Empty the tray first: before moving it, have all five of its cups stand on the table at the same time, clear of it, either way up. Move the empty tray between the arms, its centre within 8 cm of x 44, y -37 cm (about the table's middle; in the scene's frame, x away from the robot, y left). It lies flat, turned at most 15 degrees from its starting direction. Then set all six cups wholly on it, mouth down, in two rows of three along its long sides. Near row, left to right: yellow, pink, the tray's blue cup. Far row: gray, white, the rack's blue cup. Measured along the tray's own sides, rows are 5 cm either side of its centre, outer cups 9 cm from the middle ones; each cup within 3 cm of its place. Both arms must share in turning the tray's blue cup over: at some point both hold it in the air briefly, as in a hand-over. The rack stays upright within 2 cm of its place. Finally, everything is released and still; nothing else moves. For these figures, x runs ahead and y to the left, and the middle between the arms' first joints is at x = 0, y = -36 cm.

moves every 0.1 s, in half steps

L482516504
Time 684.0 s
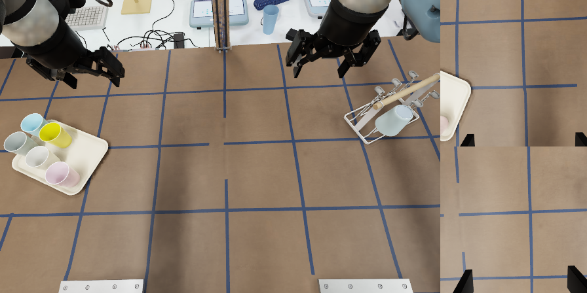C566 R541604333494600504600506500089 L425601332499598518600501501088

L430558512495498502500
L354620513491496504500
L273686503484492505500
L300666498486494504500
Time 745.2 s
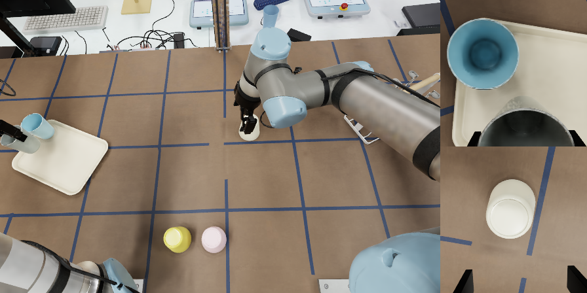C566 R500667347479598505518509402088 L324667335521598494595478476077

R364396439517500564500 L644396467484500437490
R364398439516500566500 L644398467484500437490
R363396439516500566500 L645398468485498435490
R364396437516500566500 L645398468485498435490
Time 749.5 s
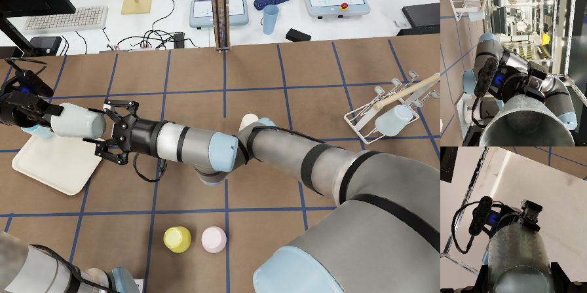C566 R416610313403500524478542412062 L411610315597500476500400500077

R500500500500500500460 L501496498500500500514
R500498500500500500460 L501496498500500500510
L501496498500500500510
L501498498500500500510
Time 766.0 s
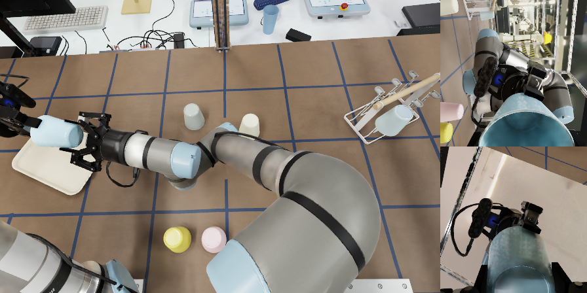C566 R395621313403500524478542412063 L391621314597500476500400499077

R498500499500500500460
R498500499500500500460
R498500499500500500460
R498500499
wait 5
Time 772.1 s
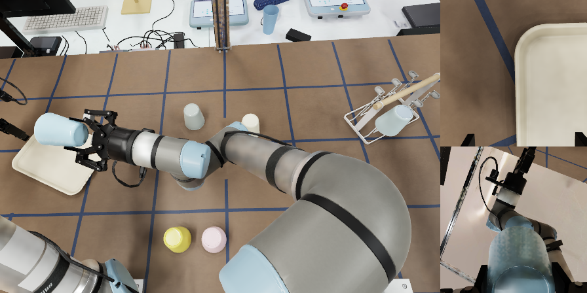C566 R401617312403500524478542412063 L305684346500600500592500461087

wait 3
R503500504
R508500514502504496490
R520502534503508490490
R536506556507514483490
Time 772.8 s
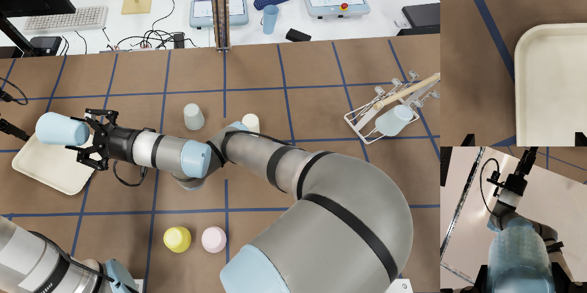C566 R402617313403501525478543412063 L306684346500600500592500461087

R554508580511520476490
R574514602514524466490
R595520618516528459490
R617528628518528451490
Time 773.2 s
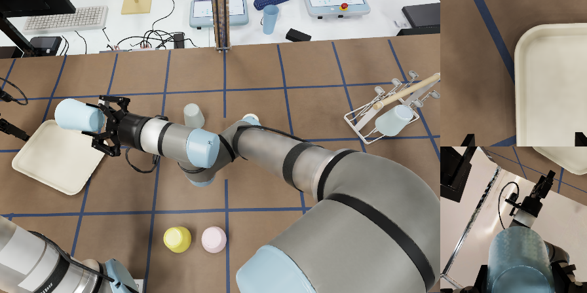C566 R410619324407512535476550417063 L306684346500600500592500461087

R641538634518530442490
R664548633518528434490
R689560626517526427490
R712570613515522419490
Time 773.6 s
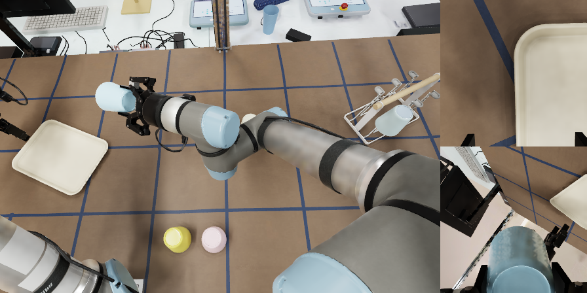C566 R428624340418532547481562424063 L306684346500600500592500461087

R734580594510516414490
R686564565507512433490
R699570545503506431490
R712578525499500427490
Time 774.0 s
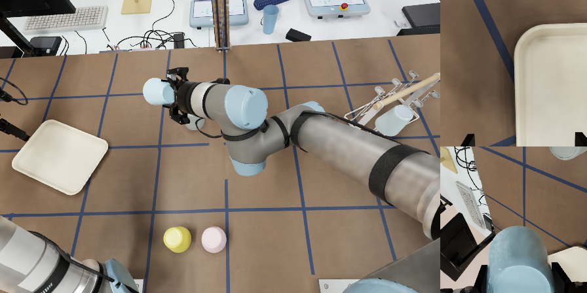C566 R453633350434554553497569427063 L306684346500600500592500461087

R740588503494496419490
R693570496494494435490
R708576475489490432490
R717578453485484432490
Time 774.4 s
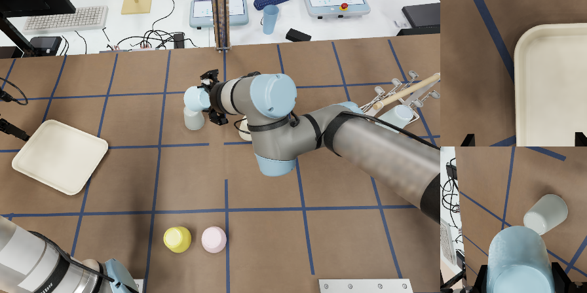C566 R478643350452572550519564426063 L306684346500600500592500461087

R735584428479478427490
R688566436482480442490
R692566416476476444490
R690564399471472445490
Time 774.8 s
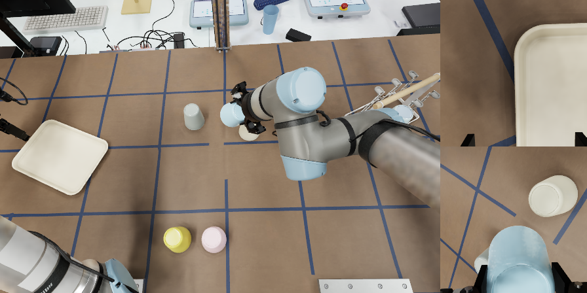C566 R503652342470586540541550424063 L306684346500600500592500461087

R698566376466468445490
R699564358462464445490
R688560348461462451490
R671552345460462457490
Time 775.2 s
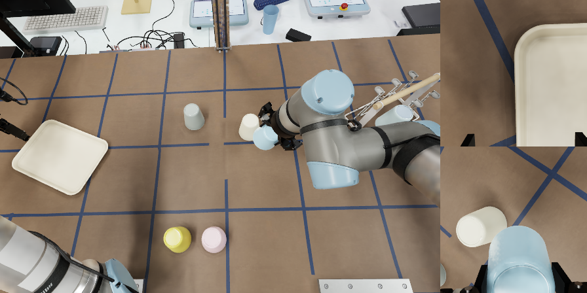C566 R527660326486596524561527425063 L306684346500600500592500461087

R650544352460462465490
R626534361463466473490
R603526378468470480490
R580520400474476486490
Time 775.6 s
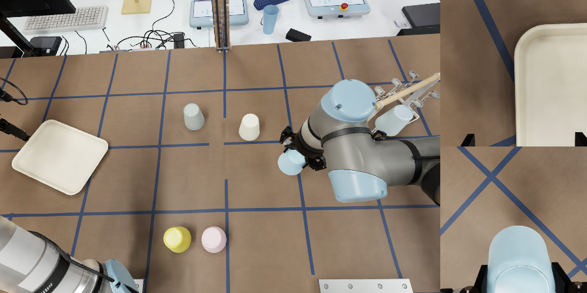C566 R543664310497600507573507432063 L306684346500600500592500461087

R555514428481484489490
R535508453488490493490
R521504475493494496490
R512502486
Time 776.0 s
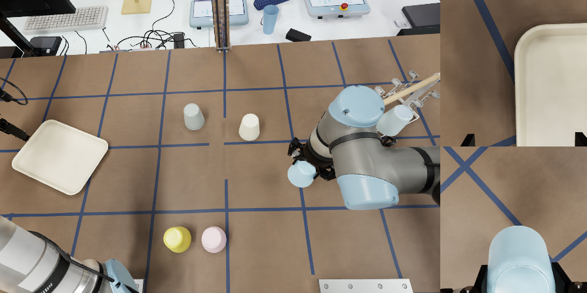C566 R548666303500600501577501436063 L306684346500600500592500461087

R506500494
R504500497
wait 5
R500512500
R500522500
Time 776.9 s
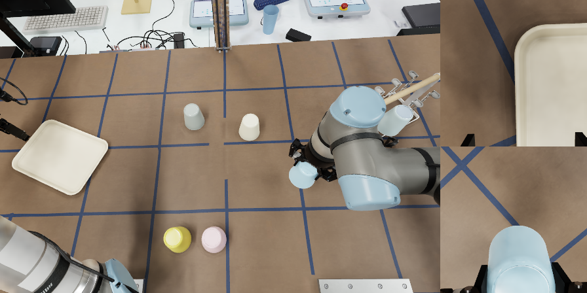C566 R549666302500600500577500437063 L306684346500600500592500461087

R500534500
R500542500
R500546500
R500548500
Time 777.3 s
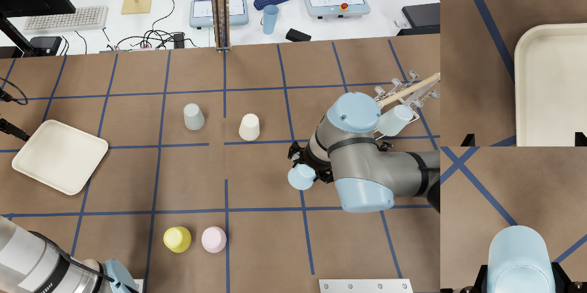C566 R549670302500600500577500437063 L306684346500600500592500461087

R499548502
R499548502
R499548502
R498548499
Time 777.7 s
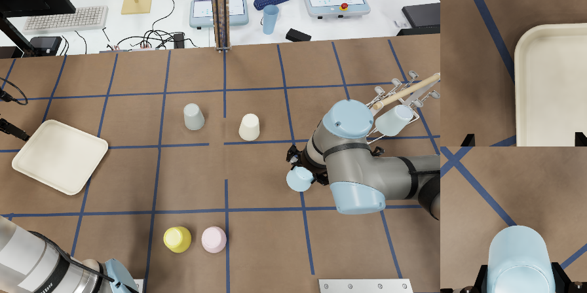C566 R549676302500600500577500437063 L306684346500600500592500461087

R498548499
R498548499
R500544500
R500538500
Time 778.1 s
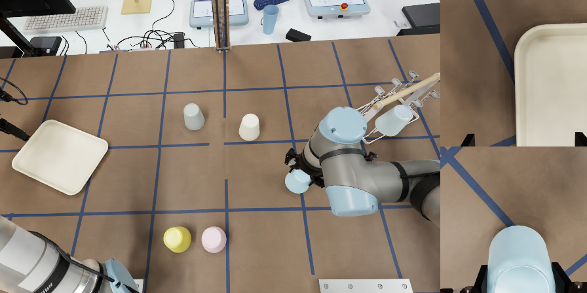C566 R549681302500600500577500437063 L306684346500600500592500461087

R500532500
R500526500
R500518500500500500525
R499512502500500500525
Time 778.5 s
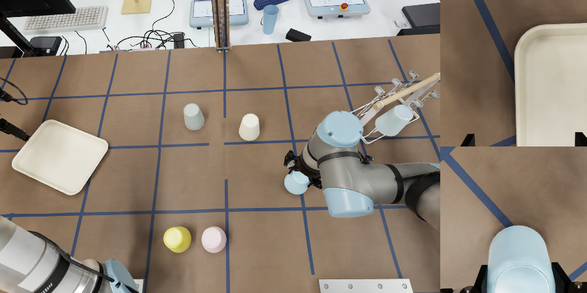C566 R549684302500600500577500437063 L306684346500600500592500461087

R499506502500500500525
R499504502500500500525
R498502499500500500520
hold
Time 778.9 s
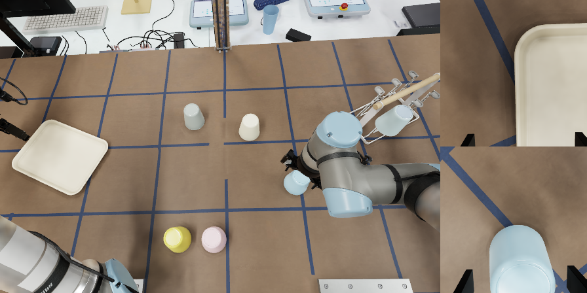C566 R549685302500600500577500437088 L306684346500600500592500461087

R502476501
R504450502
R532420517500486500500
R560398535500474500500
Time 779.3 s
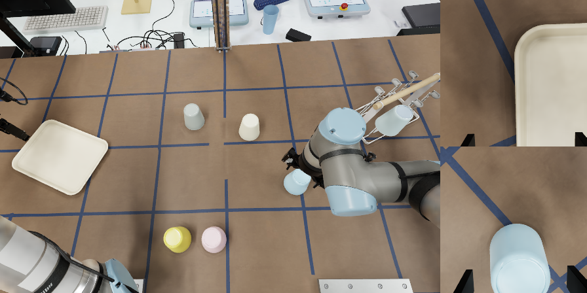C566 R550680303500600500578500438088 L306684346500600500592500461087

R590392552500462500500
R612390561500452500500
R626392569500448500500
R601418553500458500500
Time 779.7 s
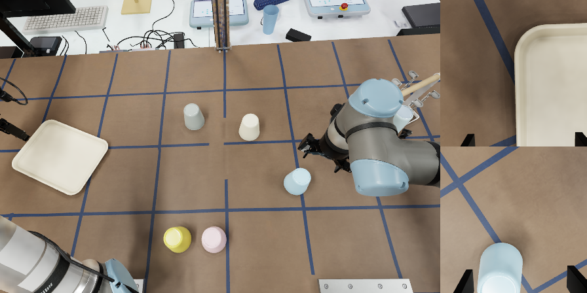C566 R562668310500600500588500453088 L306684346500600500592500461087

R604420555500456500500
R608420557500456500500
R620412564500450500500
R626408566500448500490
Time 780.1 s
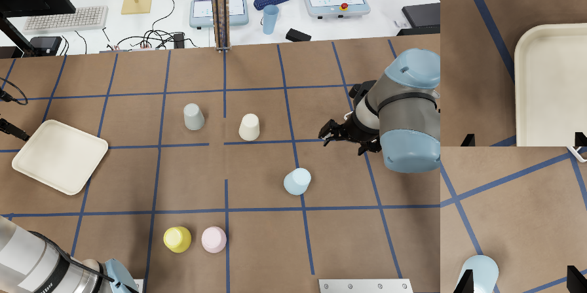C566 R575658317500600500596500471088 L306684346500600500592500461087

R627408567500448500490
R608422557500456500490
R590434547500462500490
R561456531500474500500
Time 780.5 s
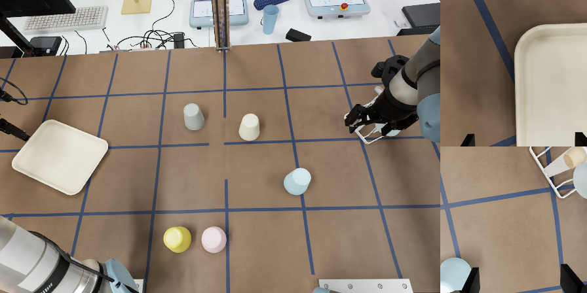C566 R588649324500600500599500489078 L306684346500600500592500461087

R537472520500484500500
R521484512500492500500
R511492506
R505496503
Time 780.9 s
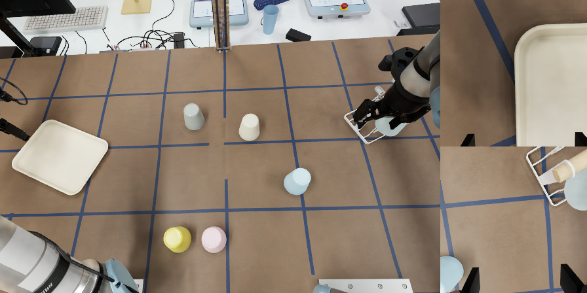C566 R591646326500600500600500494078 L306684346500600500592500461087

R504496502
hold
hold
hold
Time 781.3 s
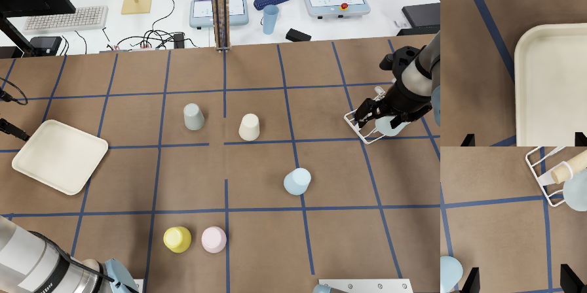C566 R592646326500600500600500495078 L306684346500600500592500461087

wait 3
R507502504500496500500
R526502519500488500500
R554502539500474500500
R588502560502460501500
R618504576502448501500
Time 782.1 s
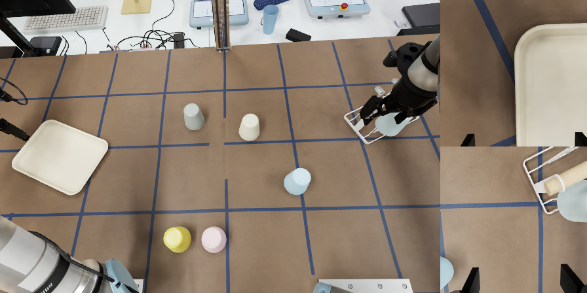C566 R597646330500600500600500504078 L306684346500600500592500461087

R643508585502438501500
R656510585500434500500
R657514579500436500500
R643514567500442500500
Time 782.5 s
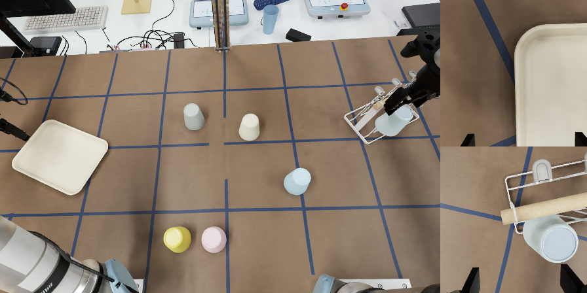C566 R615647340500600500596500530078 L306684346500600500592500461087

R613514548500456500500
R576510532500470500500
R545506518500482500500
R524504511500490500500
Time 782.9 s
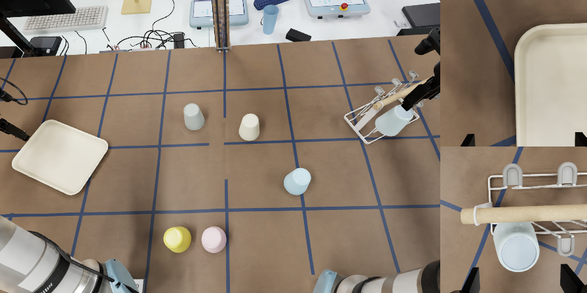C566 R626648344500600500590500543078 L306684346500600500592500461087

R511502504
R505502503
hold
hold
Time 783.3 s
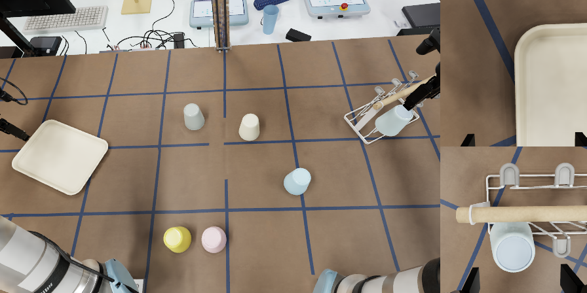C566 R627649345500600500589500545078 L306684346500600500592500461087

hold
hold
hold
R498510499 L502508501500500500460
R496520500500504500500 L502516501500500500460
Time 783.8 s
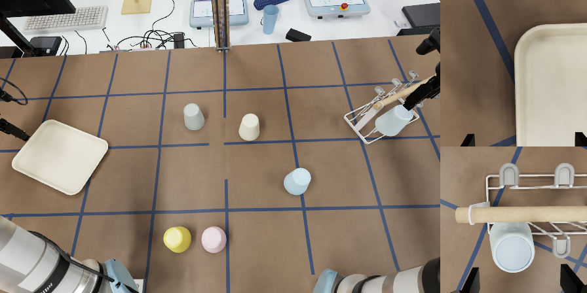C566 R627649345500600500589500545078 L306684346500600500592500461087

R494532499 L502524501500498500460
R492542498 L504532502
R491546500500504500500 L504536500498498499465
R491544500 L504534500498498499480
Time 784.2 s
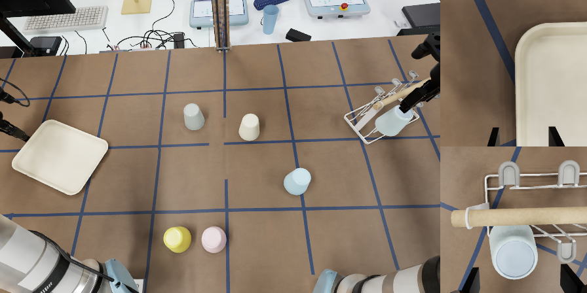C566 R626653345500600500590500543078 L306687346500600500592500462047

R494544499 L504534500498500499490
R494544499 L505534503500500500490
R496544500 L504534502
R496542498 L504534502
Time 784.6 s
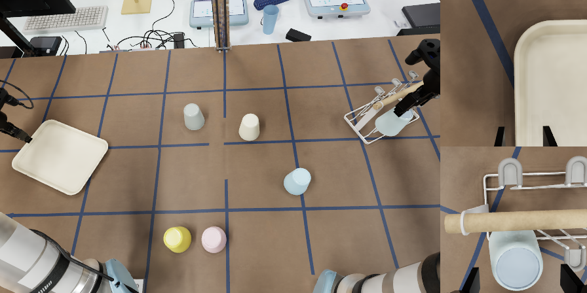C566 R626658345500600500590500543078 L306691346500600500592500462036

R496538498 L504534502
R498536499 L504532502
R498536499 L504528502
R498534499 L504522502
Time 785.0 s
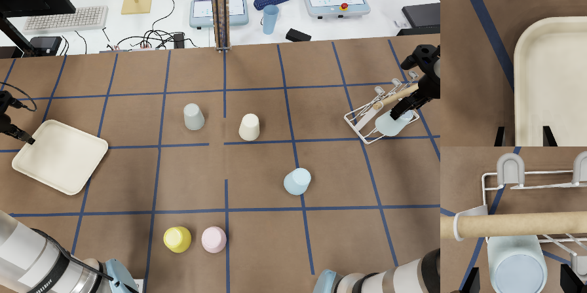C566 R626662345500600500590500543078 L306694346500600500592500462036

R498532499 L504518502
R498528499 L504516500
R498522499500502500460 L504512500500500500463
R498514499500502500460 L503510499500500500463
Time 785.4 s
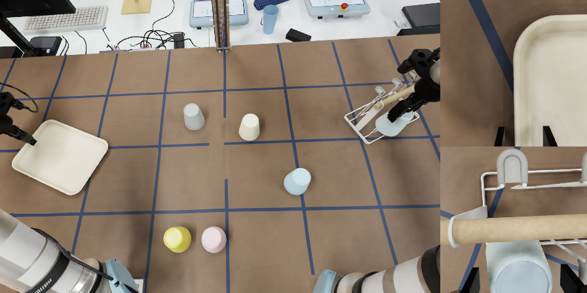C566 R626666345500600500590500543078 L306696346500600500592500462036

R496510498500502500460 L502508501500500500463
R496506498 L502506501
R496504498500500500460 L502504501498500499478
R496504498500500500460 L502504501498500499490
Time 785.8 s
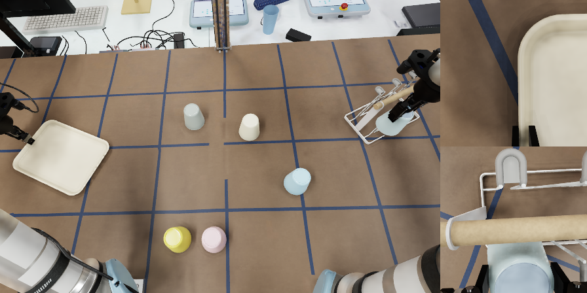C566 R626666345500600501591500542061 L306696346500600500593500462010

R497504496499500502460 L502504501498500499490
R497504496 L502504501500500500490
R497492496 L507498499
R497480496 L510494499
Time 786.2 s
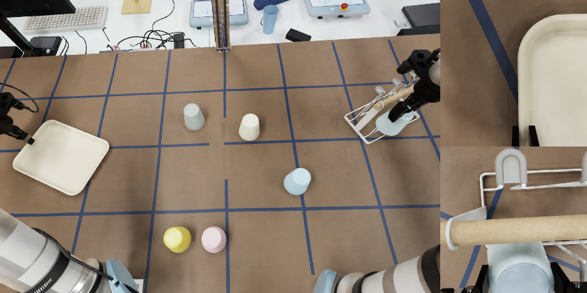C566 R626666345500600500591500542061 L306696346500600500593500462010

R496468498 L513488498
R498458499 L516484495
R499450502 L515486497
R497450501 L515488497
